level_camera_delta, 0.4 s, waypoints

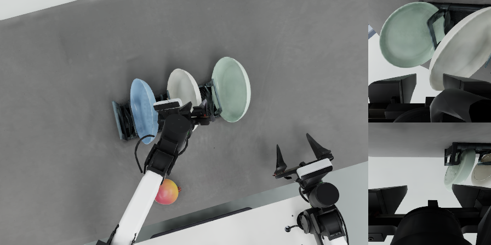R 317 1207 155, -31 19 93, -95 0 -31, 89. L 37 1140 256, 40 57 72, -84 54 3, 43. Camera 1327, 0 98 18, 100 0 0

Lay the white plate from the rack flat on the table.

L503511507500501500498
